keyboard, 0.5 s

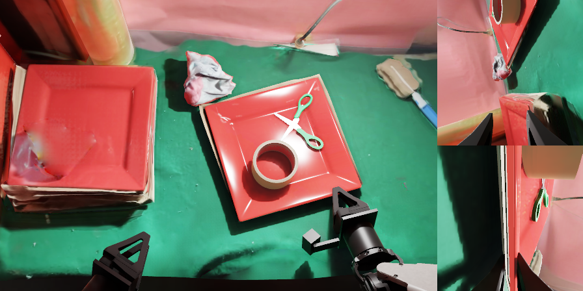R 236 923 229, -23 40 89, -10 -92 39, 11. L -126 803 114, 48 40 79, -24 92 -32, 31. Camera 946, 0 94 34, 100 0 0

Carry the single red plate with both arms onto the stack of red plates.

R> d7 r2 w11 q6 x11 L> d24 f18 w27 k1 x1
